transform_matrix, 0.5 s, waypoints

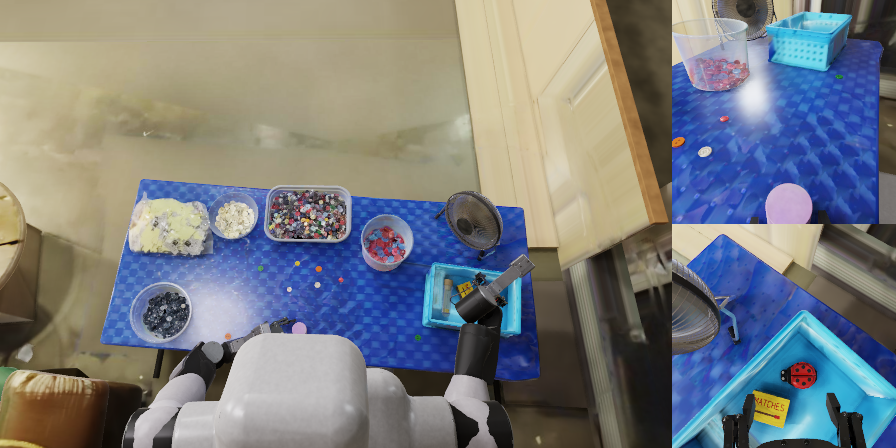R 322 -474 160, 31 -45 -84, -82 -57 -1, 68. L 229 84 17, 30 -82 -48, -94 -34 0, 58. Camera 58 -22 1419, 34 -2 -94, -2 -100 1
right matrix: 0.473 -0.824 0.313 0.322 -0.692 -0.567 -0.447 -0.474 0.546 -0.005 -0.838 0.160; gripper: 0.068
left matrix: 0.164 -0.941 0.297 0.229 -0.454 -0.339 -0.824 0.084 0.876 0.001 -0.483 0.017; gripper: 0.058

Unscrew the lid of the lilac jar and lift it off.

right matrix: 0.473 -0.823 0.315 0.322 -0.691 -0.568 -0.447 -0.474 0.547 -0.005 -0.837 0.160
left matrix: 0.162 -0.941 0.296 0.229 -0.455 -0.337 -0.824 0.083 0.875 -0.001 -0.483 0.017; gripper: 0.000
